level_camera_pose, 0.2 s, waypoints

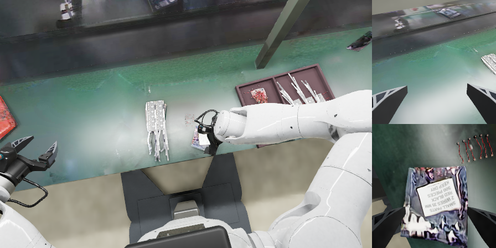R 99 914 181, -20 98 5, 24 0 97, 87. L -468 723 132, 16 60 78, 98 1 -22, 90. Camera 958, 0 97 26, 100 0 0
R525728295480598505524500597087 L383681283516560578598501478090

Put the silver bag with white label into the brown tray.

R524730295480598505525500597088
